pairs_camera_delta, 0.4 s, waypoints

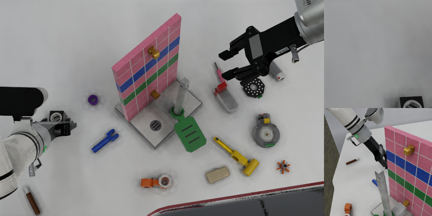R 120 -78 687, -74 34 59, -6 -89 44, 35. L -231 34 843, 0 -16 99, 100 -1 0, 43. Camera 831, 0 -36 -93

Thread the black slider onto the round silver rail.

R: position x=-1 y=+0 z=+0 rotation rx=+0.0 ry=+0.0 rz=+0.1 grip=+1 | L: position x=+1 y=-1 z=+5 rotation rx=-0.1 ry=+0.1 rz=+0.3 grip=-1
